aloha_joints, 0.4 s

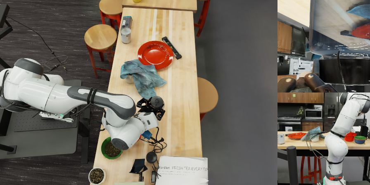R joints -85 24 62 -104 48 120 -105, 651 -172 179, 55 69 -47, -78 62 -1, 68. Camera 527 -544 1040, 3 45 -89, 100 -8 0
[-1.492, 0.419, 1.075, -1.822, 0.838, 2.098, -1.831, 0.78]

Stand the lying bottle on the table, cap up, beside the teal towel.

[-1.493, 0.418, 1.075, -1.822, 0.840, 2.098, -1.831, 1.00]
